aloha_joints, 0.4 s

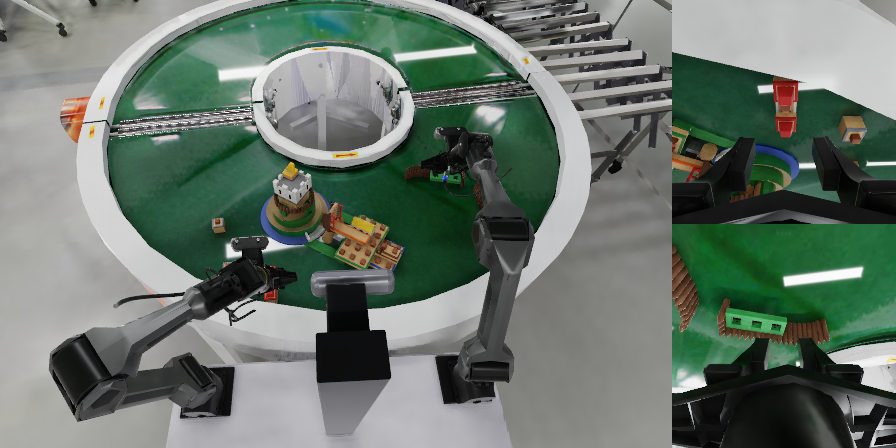R joints -6 126 -112 4 56 -7, 540 -328 126, 45 1 -89, -2 100 0, 30. L joints -48 70 -44 20 53 -60, 210 166 123, 41 -1 -91, -4 100 -3, 50. Camera -181 28 920, 57 -4 -82, -5 -100 1
[-0.831, 1.229, -0.764, 0.356, 0.929, -1.047, 0.59, -0.101, 2.194, -1.954, 0.076, 0.979, -0.116, 0.35]

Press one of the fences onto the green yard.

[-0.831, 1.229, -0.764, 0.356, 0.929, -1.047, 0.59, -0.123, 2.189, -1.971, 0.038, 0.948, -0.086, 0.35]
